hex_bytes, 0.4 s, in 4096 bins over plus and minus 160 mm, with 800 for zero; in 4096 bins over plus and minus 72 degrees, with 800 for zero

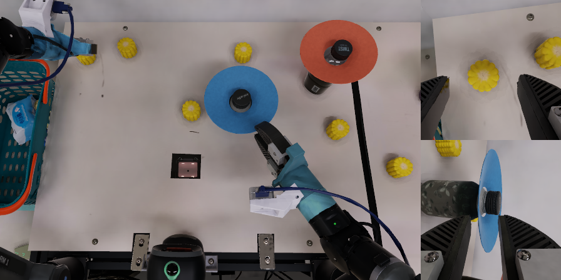R 98 558 172, -47 27 84, -13 -96 23, 27. L -332 612 407, 8 85 53, 99 0 -14, 69. Camera 841, -1 96 27, 100 1 0

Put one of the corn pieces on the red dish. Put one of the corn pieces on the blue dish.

61881C5677CB7309D241E80080080080080080040E
